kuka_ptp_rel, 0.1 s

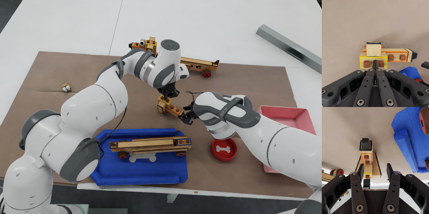R joints 26 -3 4 -140 72 157 84, 487 -94 114, 30 58 -76, -89 46 0, 52. L joints -48 29 10 -83 -4 112 -7, 564 -8 124, 0 0 -100, -46 -89 0, 0. Camera 0 -1 975, 51 1 -86, 6 -100 2

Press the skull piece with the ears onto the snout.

R: GRIP(52.4)
L: GRIP(0.5)
